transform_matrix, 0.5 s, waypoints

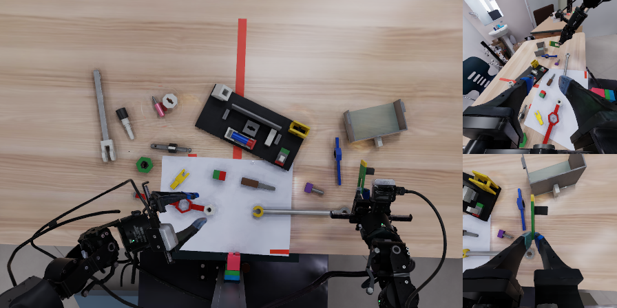R 235 -259 70, 61 8 -79, 1 -100 -10, 3. L 187 79 194, 39 -88 -26, -90 -31 -30, 45. Camera 222 20 1209, 7 0 -100, 4 -100 0
right matrix: 0.792 0.006 0.611 0.235 -0.053 -0.995 0.079 -0.259 0.609 -0.095 -0.788 0.070; gripper: 0.003
left matrix: -0.179 -0.902 0.393 0.187 -0.349 -0.315 -0.883 0.079 0.920 -0.295 -0.258 0.194; gripper: 0.045

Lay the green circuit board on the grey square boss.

right matrix: 0.622 0.205 0.756 0.229 0.247 -0.967 0.059 -0.221 0.743 0.150 -0.652 0.082; gripper: 0.000
left matrix: -0.287 -0.911 0.298 0.170 -0.449 -0.147 -0.881 0.044 0.846 -0.386 -0.366 0.195
